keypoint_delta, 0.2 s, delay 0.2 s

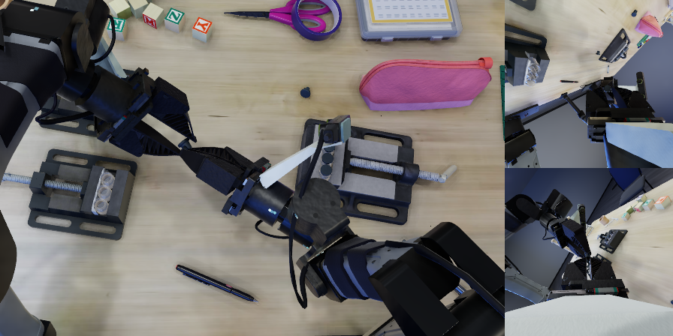R -37 696 272, -84 3 55, 36 79 51, 10. L -52 693 288, 71 68 -16, 67 -60 44, 31. Camera 859, 7 94 34, 100 -7 0

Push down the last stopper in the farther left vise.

R500500500503507505497492495 L501497498502499503496505500
